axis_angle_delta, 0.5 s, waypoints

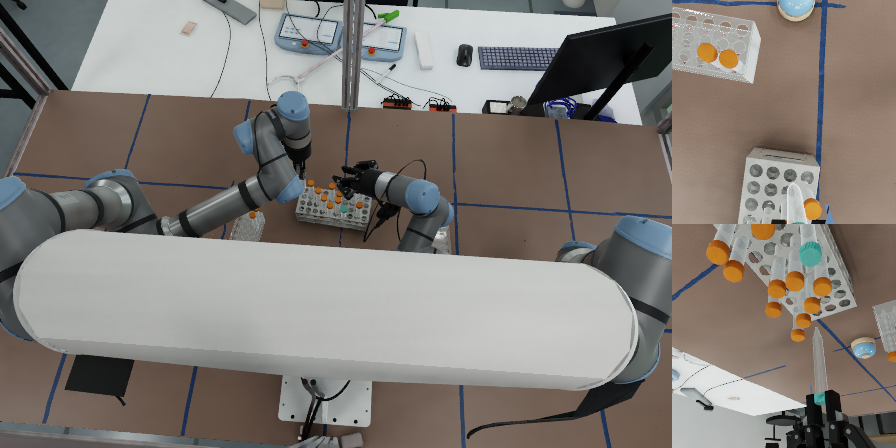R 504 0 301, 49 68 -55, -81 58 0, 36. L 549 125 226, 0 0 -100, 100 3 0, 20. Camera -151 -27 1394, 42 3 -91, 7 -100 0

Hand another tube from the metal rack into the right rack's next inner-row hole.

right position: 0.0 0.0 0.0
left position: -1.5 -6.9 7.8; rotation: -0.01 0.00 -1.00 23.9; gripper: 0.0
